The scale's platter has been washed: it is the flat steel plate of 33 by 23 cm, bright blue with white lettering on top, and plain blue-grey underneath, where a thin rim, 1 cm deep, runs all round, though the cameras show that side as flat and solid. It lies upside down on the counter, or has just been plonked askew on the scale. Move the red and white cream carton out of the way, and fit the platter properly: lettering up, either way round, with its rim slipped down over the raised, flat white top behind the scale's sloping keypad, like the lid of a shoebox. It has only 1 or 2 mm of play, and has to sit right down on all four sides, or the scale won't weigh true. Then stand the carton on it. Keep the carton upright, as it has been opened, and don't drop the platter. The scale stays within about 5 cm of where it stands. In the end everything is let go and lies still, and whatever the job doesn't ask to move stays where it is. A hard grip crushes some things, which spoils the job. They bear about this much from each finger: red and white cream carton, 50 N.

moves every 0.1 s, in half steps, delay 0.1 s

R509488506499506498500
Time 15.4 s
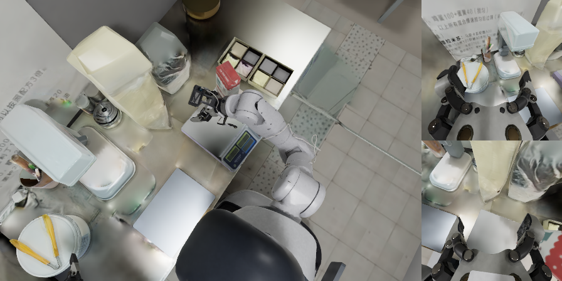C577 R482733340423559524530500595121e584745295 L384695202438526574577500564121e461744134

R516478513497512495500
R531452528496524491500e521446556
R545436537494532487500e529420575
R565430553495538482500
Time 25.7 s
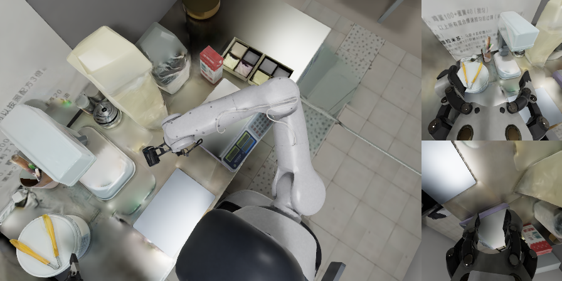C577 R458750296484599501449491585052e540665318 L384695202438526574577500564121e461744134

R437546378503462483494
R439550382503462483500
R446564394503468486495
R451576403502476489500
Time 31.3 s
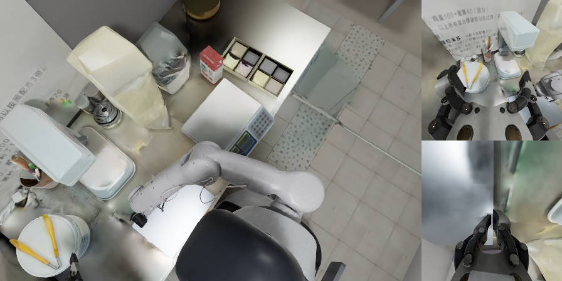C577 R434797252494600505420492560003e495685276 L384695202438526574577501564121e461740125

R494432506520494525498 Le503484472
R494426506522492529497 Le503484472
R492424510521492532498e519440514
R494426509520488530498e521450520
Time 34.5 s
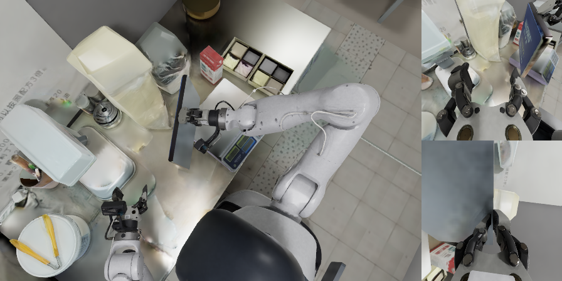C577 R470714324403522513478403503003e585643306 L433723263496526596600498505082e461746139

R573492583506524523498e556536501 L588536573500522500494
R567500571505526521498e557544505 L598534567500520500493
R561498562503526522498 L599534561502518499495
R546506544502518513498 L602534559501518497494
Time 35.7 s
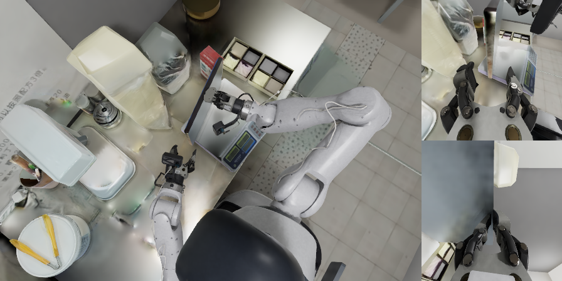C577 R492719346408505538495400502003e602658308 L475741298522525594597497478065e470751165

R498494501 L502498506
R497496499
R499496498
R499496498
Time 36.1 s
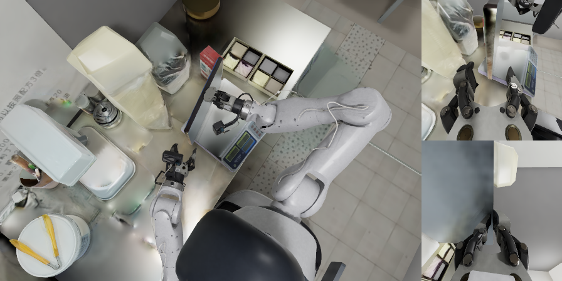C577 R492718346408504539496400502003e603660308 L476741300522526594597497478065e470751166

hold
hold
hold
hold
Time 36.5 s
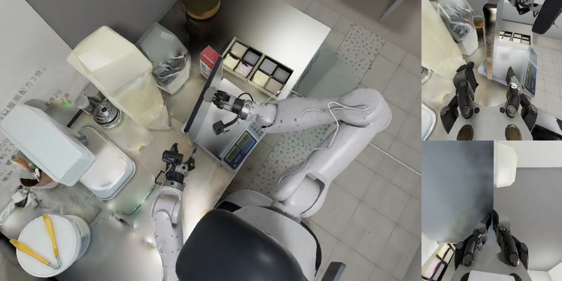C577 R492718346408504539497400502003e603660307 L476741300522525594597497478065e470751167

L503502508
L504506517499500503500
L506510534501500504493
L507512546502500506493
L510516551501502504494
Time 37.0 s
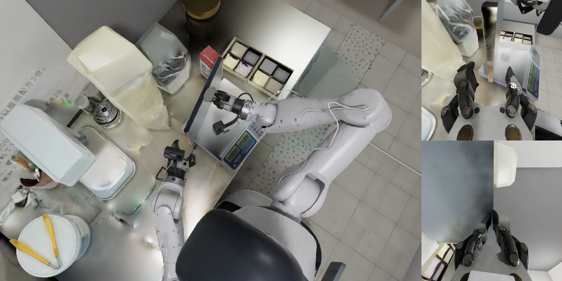C577 R492718346408504539497400502003e603660307 L476742305522525594597499478061e470750171

L511516553502500503500
L511514548
L512512543
L508508533
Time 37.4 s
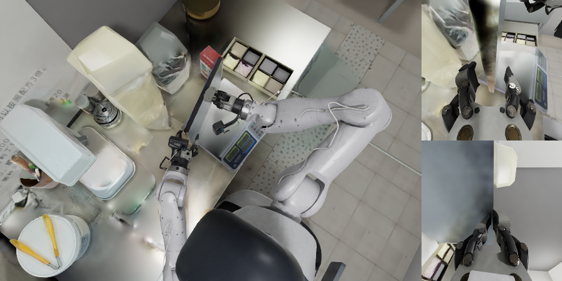C577 R492718346408504539497400502003e603660307 L478745315521524595597502478057e471749178

L507506524
L503506515498500501460
L502502506498500501460
L499500503500500500460
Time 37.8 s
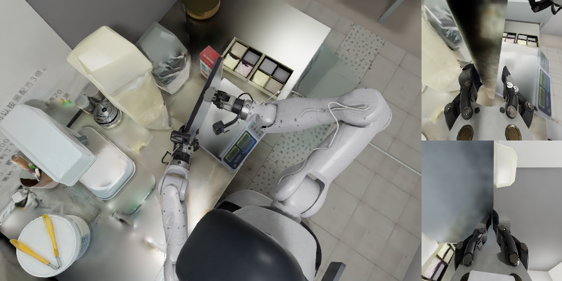C577 R492718346408504538497400502003e603660307 L480746319521525594597502478036e472747183

L500502500500500500474
L502500499500502500488
L502500499500502500488
L502500499500500500488
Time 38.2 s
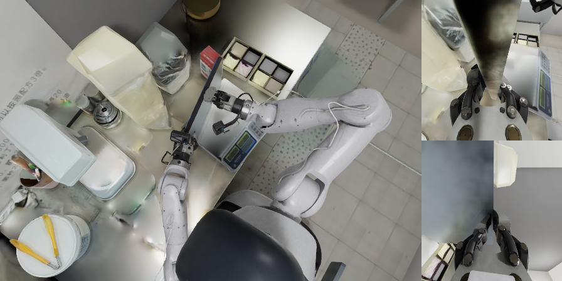C577 R492718346408504538497400502003e603660307 L479747319521525594597502477013e472747183

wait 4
R500500500500500500534
R500500500500500500534
R509502496499500498525
R519506492499500498506e517500486
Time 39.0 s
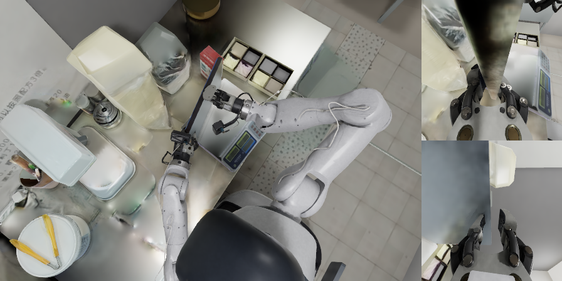C577 R492717346408503538497400501032e604660307 L480747319521525594597502478013e472747183

R529488490e526486470
R534470489
R531450499497504499500
R524442508493508497500
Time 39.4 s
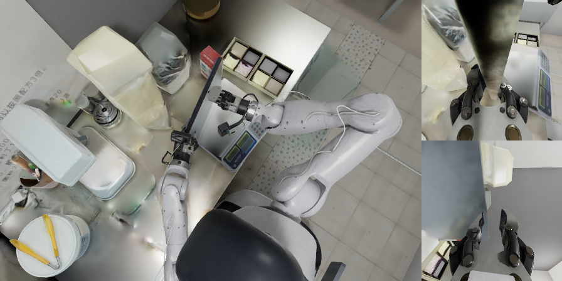C577 R497713344408503538498400503035e607656301 L480747319521525594597502478013e471747183

R520446525484512498506e534480443 L506500498504502509490
R519454538475518502506e535496452 L513500494508502516490e485500488
R519466553468524507510 L520502491513504527490
R516480556463524506507 L525502488515506536490
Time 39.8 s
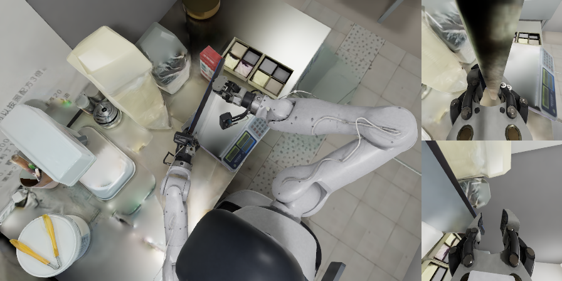C577 R501704350412510547499402519042e613652292 L481747318520523595597511477013e470747181

R518486563460526505510 L526506485517506539490
R516484564462526504507 L523510484520508540490
R516486564462526504510 L520516484520510540490
R516486564460526505507 L517518486519510538490
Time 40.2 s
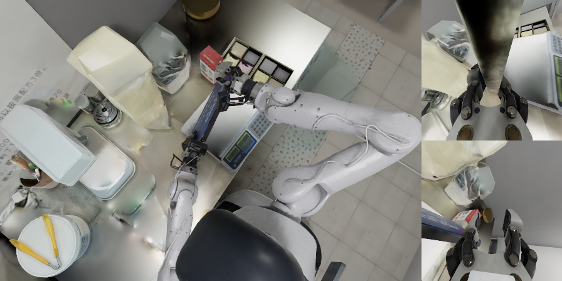C577 R504702362422523558508412547054e615653290 L486748315520515597588541476013e466747176

R516488564460528505510 L513522484519510538490
R515488562461526507506 L509526484520510540490
R510502561460526505510 L504532485520510540490
R506514563460526505507 L500534486520510537490
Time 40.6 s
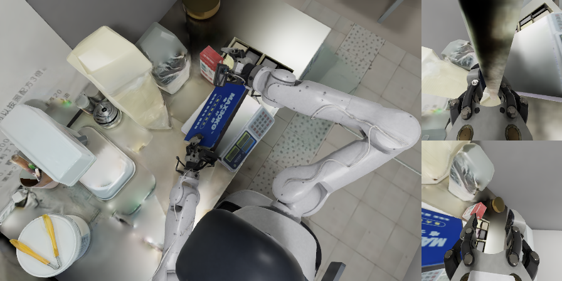C577 R508701375433539563523430568066e615657294 L490752312524506597570568478013e462746173

R495538557458526506511 L495538486519512538490
R490558557457526505508 L494540487519512538490
R483576553456524506512 L492544488517512539490
R483582553456526506508 L489548488517512539490
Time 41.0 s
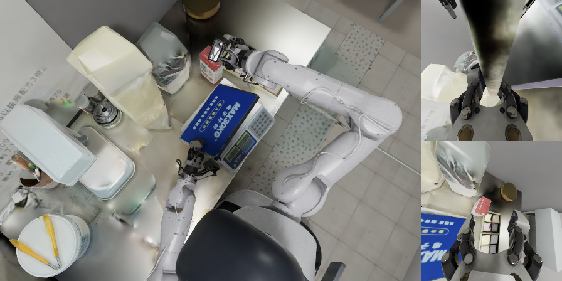C577 R508708387444555561540453579079e609666305 L490758309532499595547587485013e458744173

R481588551455526504512 L488548489517510539490
R493574543463522506508 L487550492514508539490
R487566531468518507505e456498527 L491534497506504523490
R489574529468518502508e440430521 L494528499504504517490
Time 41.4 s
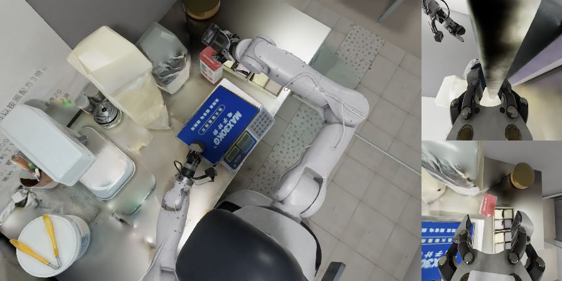C577 R505722397450569552557481580092e598680317 L488766307539497592520598495013e455742175

R490584536466520496508 L498532497507504522490
R501586533472518495505 L499536498505502521490
R501576523478514496500 L501538497501502516490
R502560511483508497500 L502532499501500512490
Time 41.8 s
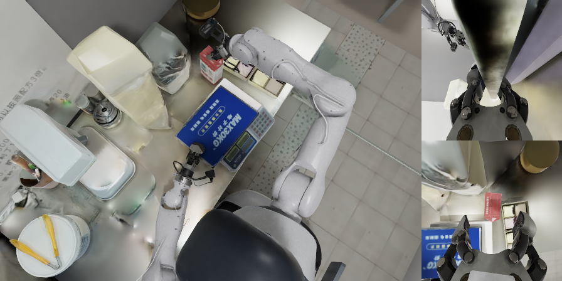C577 R502735402455578543566496575099e588671321 L488770307542497591508600500013e455741177

R503544505491506497500 L500528500498500508490
R503526501 L500520500498500504537
R502512499 L499516498497500502537
R500504500 L497508499498500501530
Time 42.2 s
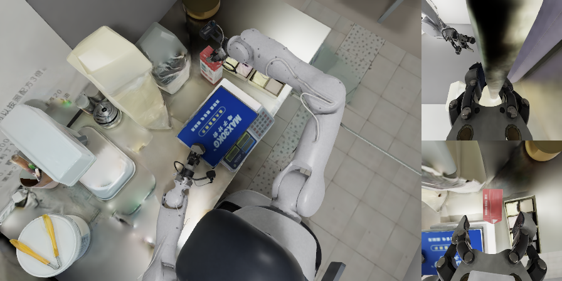C577 R503742403457581540569500573099e583671322 L488774307542499591504600500030e456741178

L497504499500498500511
R502504499 L496504501
L497504499
hold
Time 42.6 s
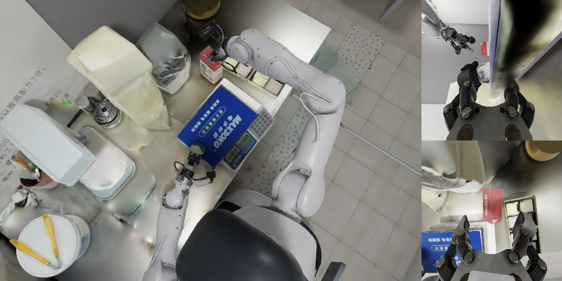C577 R503742403457581540569500573099e583671322 L488774307542499591504600500050e456741177

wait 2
L494500492
L492500484500496500500
L485502464500490500500
L484502451500486500500
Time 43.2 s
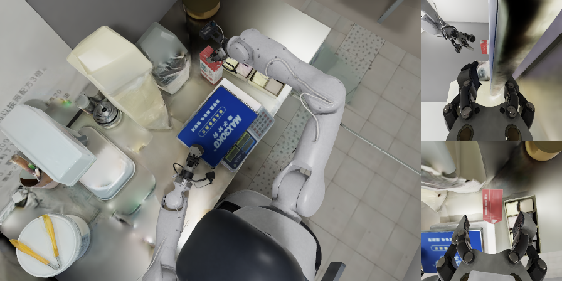C577 R503742403457581540569500573099e583671322 L486774304538498592504600500050e455742172

L481502440498484497500
L482498437497482495500
L488492443491482490500
L496488455485484481500
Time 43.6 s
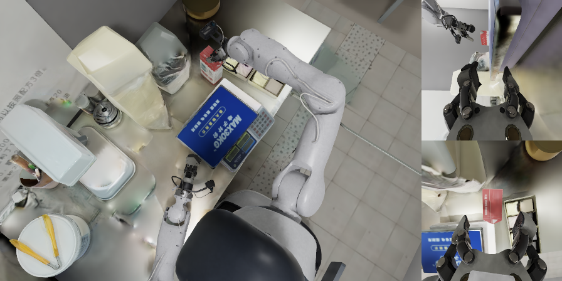C577 R503742403457581540569500573099e583671322 L483774293527500596506600498050e453743161

L506476469479484473500
L510472476476482468500
L517464482475484464500
L518468483473484463500
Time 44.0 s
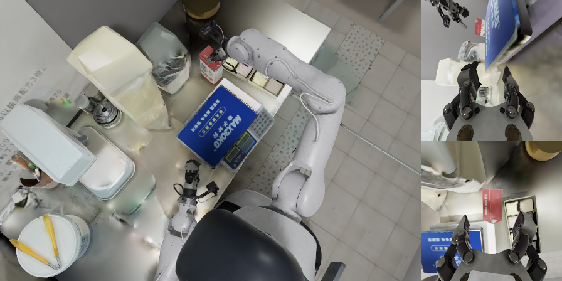C577 R503742403457581540569500573099e583671322 L484770287515515598530593481050e454744151

L516466484474484465500
L518466483475484464500
L516468484474484465500
L519468485474484465500
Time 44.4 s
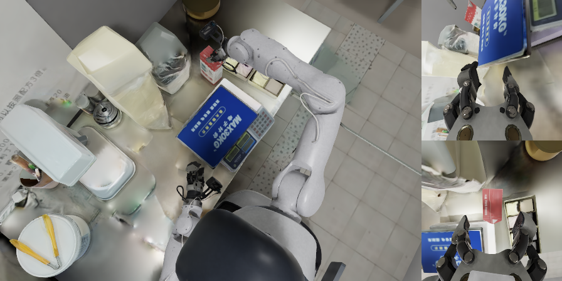C577 R503742403457581540569500573099e583671322 L487766283509533594556576468050e457746149

L520474487475484464500
L519486485474484462500
L519500485473484463500
L519510485474484465500
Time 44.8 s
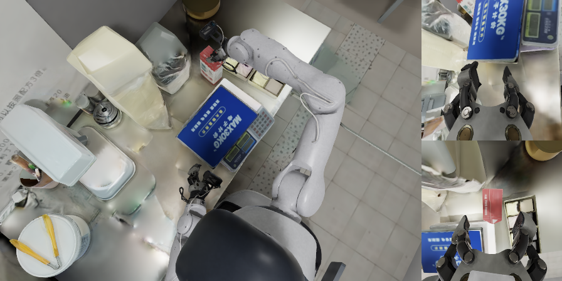C577 R503742403457581540569500573099e583671322 L490764280508548587575555463050e463749151

L520516487474484465500e549522515
L517520486473482463500e550520517
L518522488474482462500
L515524487474484465500
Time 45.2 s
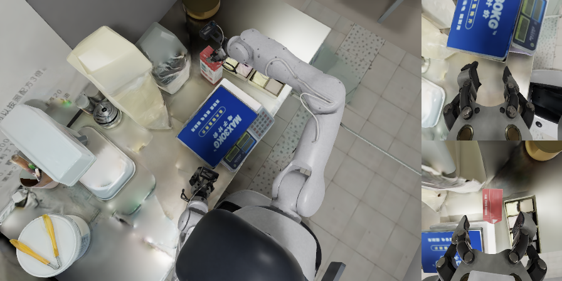C577 R503742403457581540569500573099e583671322 L494768277513562577590525465050e471753154

L514524495478488471500
L511522505483490478500
L510524515490492485500
L510522522496496493500
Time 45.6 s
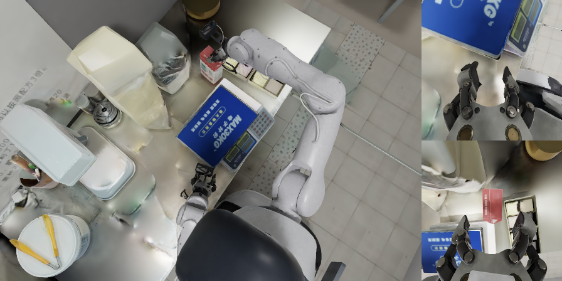C577 R503742403457581540569500573099e583671322 L496774276519570569596503471050e477754159

L509520520
L506514520
L502506513
L503502508
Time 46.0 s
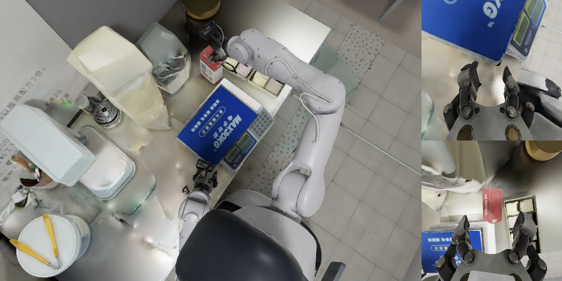C577 R503742403457581540569500573099e583671322 L498777280520571568596500472050e478754162

L501498504
hold
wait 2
L501498504
L503498508
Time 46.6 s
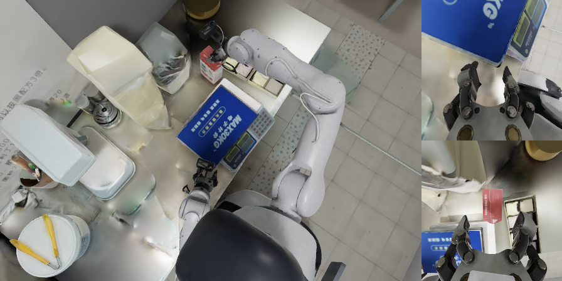C577 R503742403457581540569500573099e583671322 L498778281519571568596501472050e478754163

L505500511
L506500516499500498500
L507500517
L507500517497500499500
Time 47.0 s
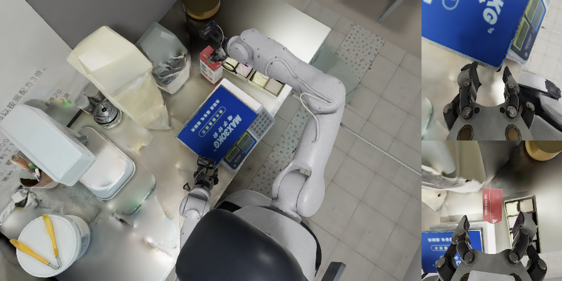C577 R503742403457581540569500573100e583671322 L499777283520571568596500472050e479754165

L507502517
L510500518497500499500
L508500516
L507500517497500499500
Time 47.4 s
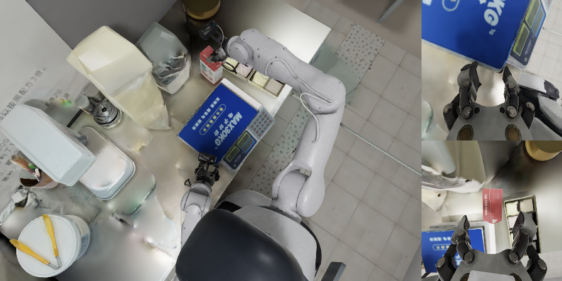C577 R503742403457581540569500573100e583671322 L500777287520572567596499472050e480754169

L507502517
L507502517497498499500
L508502516
L508502516
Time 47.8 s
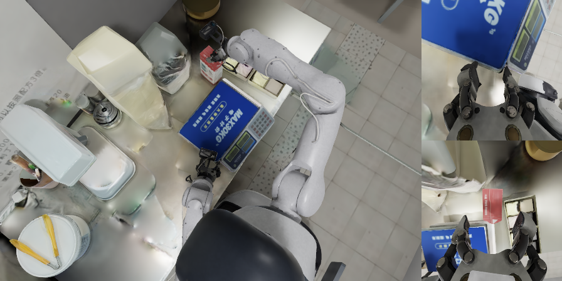C577 R503742403457581540569500573100e583671322 L501777290520572566596498473050e481753173

L507502517497500499500
L507500517
L504500509
L503500508e486494512
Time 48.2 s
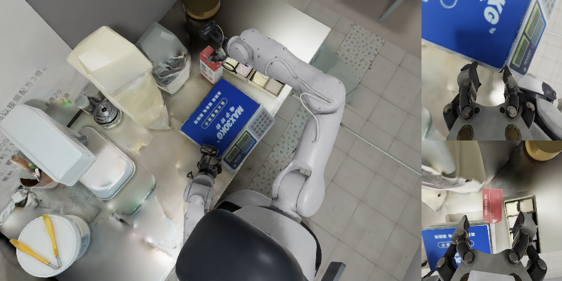C577 R503742403457581540569500573100e583671322 L502777293520573565596498473051e481752177

L504502509498500501500e486492514
L504502509
L506502508
L507502510
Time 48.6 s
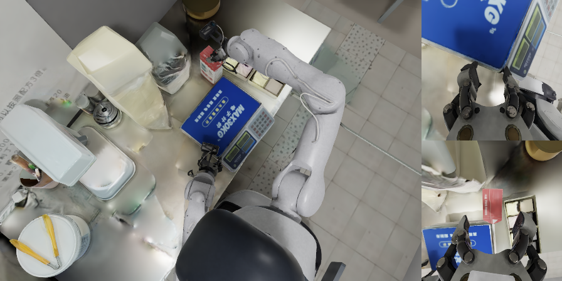C577 R503742403457581540569500573100e583671322 L503777295520574565596498474051e480751179

L504502509
L504500507
Le487494506
Le487494506
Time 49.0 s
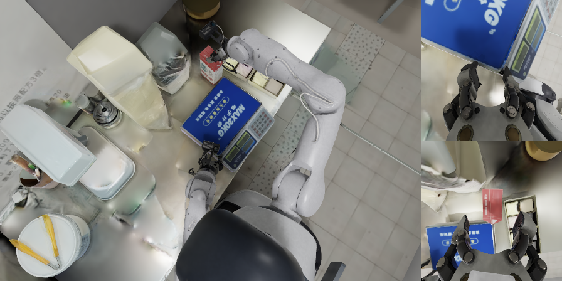C577 R503742403457581540569500573100e583671322 L504777297519574565597497474051e480750181

hold
hold
hold
R498512504 L497496492
R494524506 L494492484
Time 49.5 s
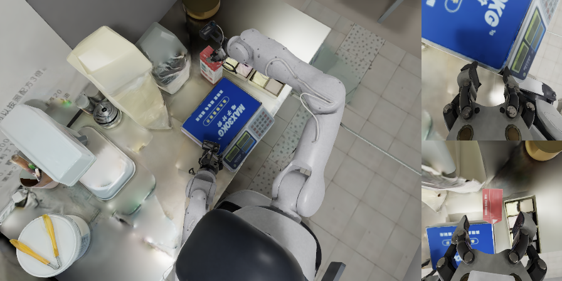C577 R503743403457581540569500573100e582672323 L504777296520574565596498474051e478750180

R491544511500502500505 L481476472
R487558516498502501505 L468464464502496499500
R485566517499502498496 L449452460507492500500
R485564520 L437446456508490502500
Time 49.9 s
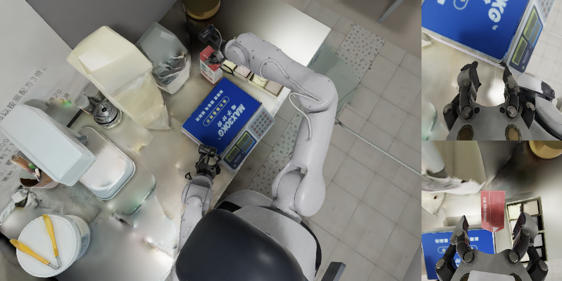C577 R500751405456581540569502572103e577674324 L499771291519573566597498475051e476751176

R485546513499500498494 L425442457510486501500e459498450
R491532511 L422438456513486501500e455496448
R493514507502500499460 L422442459511488502500
R495504503502500499460 L429446463511488502500
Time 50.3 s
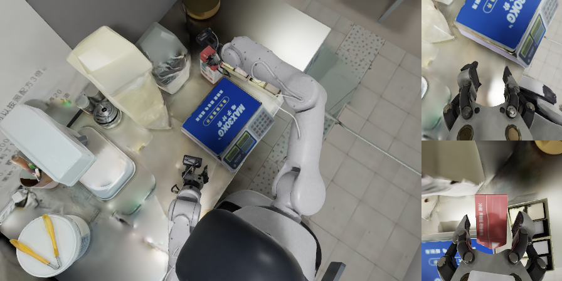C577 R498760408457581540570501572083e570676326 L483759281512567573599500484051e469751165

R497490502500500500463 L447462471508490502500
R498482501500500500480 L462472480504494499500
R498460504501500502484 L481486489e475490488
R494438506501500502486 L489494495e473488492
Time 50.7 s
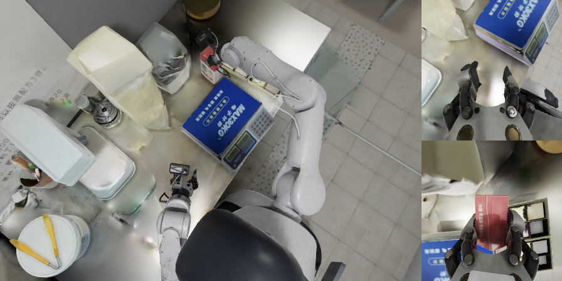C577 R498759407458582539569501572061e570676326 L476753277509564576599500488051e466750160

R493410507502500503486 L496498498
R492392506502500503487
R492384506
R490386507503502505490
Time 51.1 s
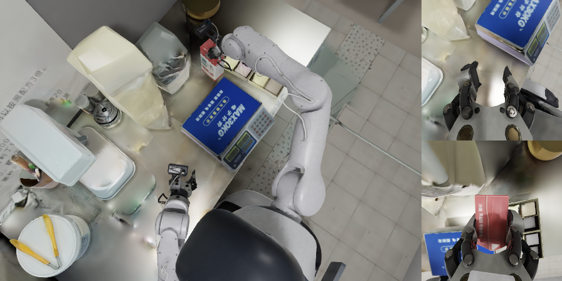C577 R499742407458582538569502572060e573671324 L475753277509564576599500488051e462749159

R492412506 Le481490496
R492432506 Le478488496
R494462506
R494476506
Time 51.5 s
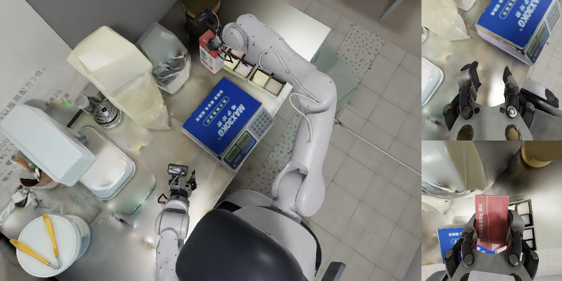C577 R498730408458582539570502571060e575667323 L475753277509564576599501488051e461748159

R493486504
R495486503
R495486503
R494488502
R494490502
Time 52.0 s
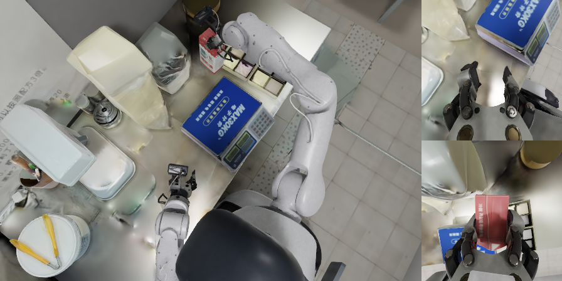C577 R498730408458581540570502571060e574667323 L475753277509564576599501488051e460748159

R497492502
R498496501
hold
hold
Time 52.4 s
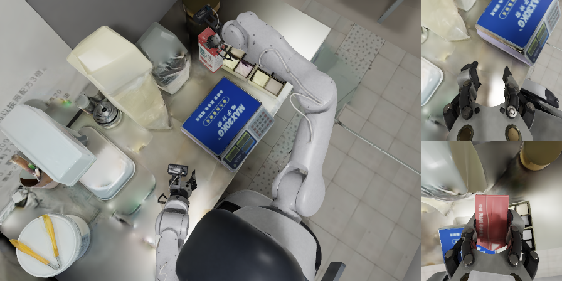C577 R498728408457581540570502571060e575666322 L475753277509564576599501488051e460748159

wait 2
R501496487500498500490
R503490476502496499490
R507484449499492498490
R510478428499488498490
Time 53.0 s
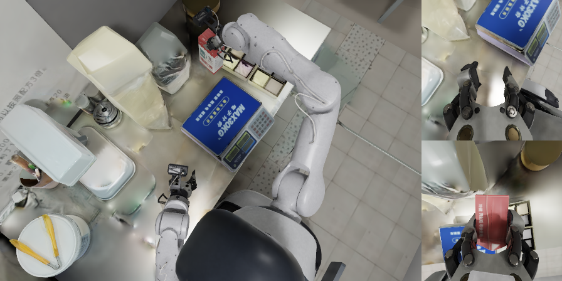C577 R498727404457581540568500573060e578666322 L475753277509564576599501488051e460748159

R509478407499486498490
R512478396497486499490
R510486387498484501490
R509490388498484501490
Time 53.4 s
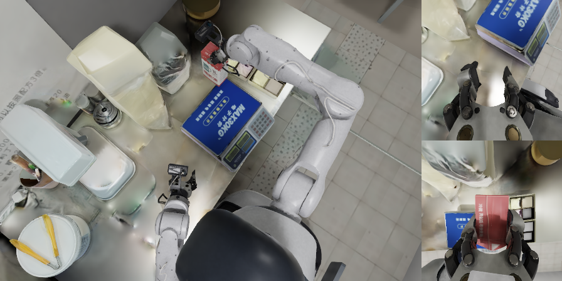C577 R502724384457583535561498579060e593675318 L475753277509564576599501488051e460748159

R507494385497486502490
R504494388499486503490e499728498
R490498389498486508490e484694491
R491504393496490512490
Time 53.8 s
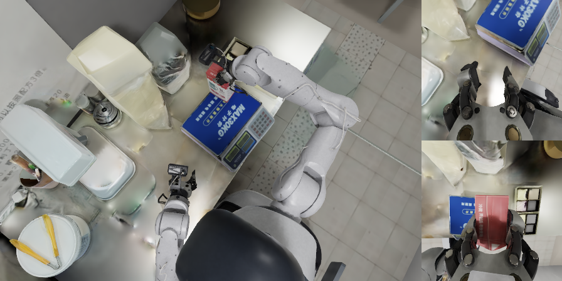C577 R505723363455583531554498584060e600699316 L475753277509564576599501488051e460748159

R506526419497492502490
R506534438497494499490e522528475
R508534461
R506534477
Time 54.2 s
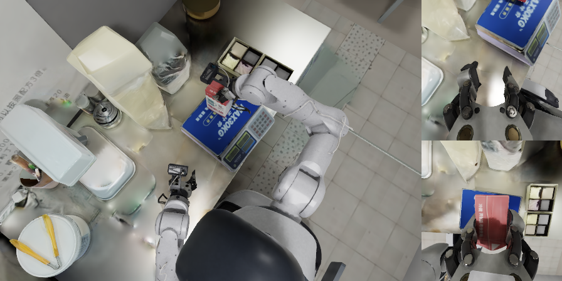C577 R506728350453583529551499586060e601712312 L475753277509564576599501488051e460748159

R504526488499500498514
R500518493e520482494
R501510497500500500537e522468497
R507514496499498496528
